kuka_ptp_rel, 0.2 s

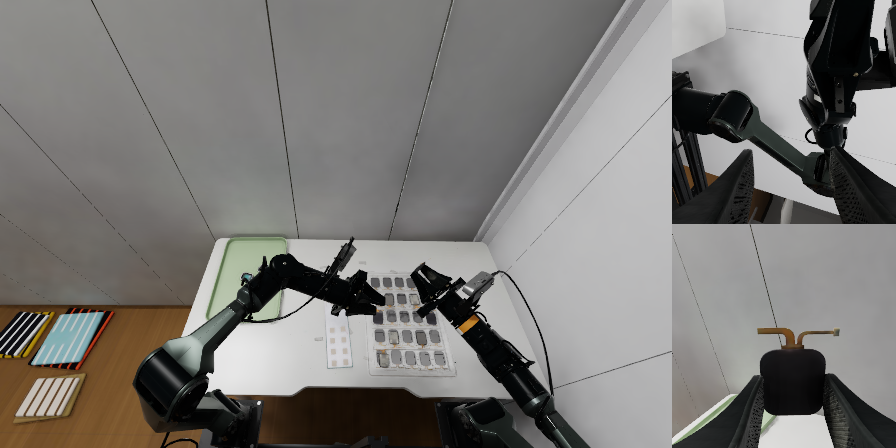R joints 16 48 -28 -47 -25 57, 265 -157 402, 81 59 8, 59 -78 -23, 33. L joints -32 84 -70 -74 66 -5, 185 -45 396, -18 -93 -31, 8 -33 94, 40. Camera -78 52 977, 65 0 -76, 1 -100 1

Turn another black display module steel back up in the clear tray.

R: PTP_REL {A1 3.33, A2 -1.90, A3 1.33, A4 3.13, A5 -0.79, A6 -3.02}
R: GRIP(26.3)
L: PTP_REL {A1 0.17, A2 -0.45, A3 0.19, A4 -1.96, A5 -0.38, A6 1.68}
L: GRIP(38.4)
